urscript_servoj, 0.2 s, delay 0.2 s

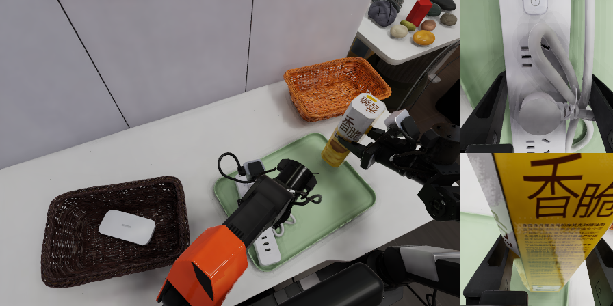R joints -20 71 -18 -36 36 -10, 297 -334 160, 92 27 -29, 28 -96 0, 53. L joints -65 141 -131 64 20 -52, 261 -83 29, 37 -8 -93, -16 -99 2, 67. Camera 80 68 666, 47 -20 -86, -39 -92 0
servoj([-0.3560, 1.2412, -0.3097, -0.6276, 0.6216, -0.1794]) # right
rq_move(111) # right
servoj([-1.1306, 2.4559, -2.2930, 1.1170, 0.3518, -0.9063]) # left
rq_move(75) # left

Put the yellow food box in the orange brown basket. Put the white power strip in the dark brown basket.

rq_move(162) # right
servoj([-1.1372, 2.3543, -2.3166, 1.2191, 0.3549, -0.9155]) # left
rq_move(128) # left
